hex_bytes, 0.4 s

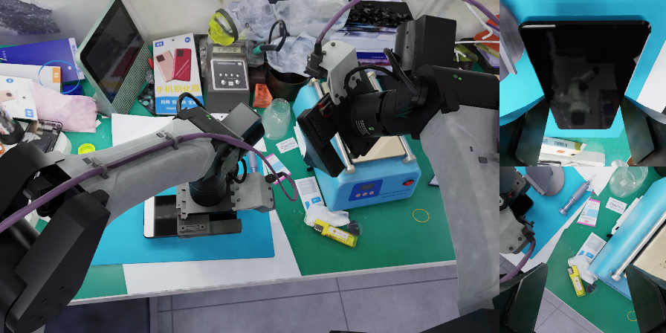R 193 516 342, -44 79 42, 65 -4 76, 86. L -12 683 276, 8 100 1, 9 0 -100, 78. Camera 725, 12 87 48, 99 -14 0

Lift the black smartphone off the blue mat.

941818804ACD99BC2C0009077674DA8E8CF570E932
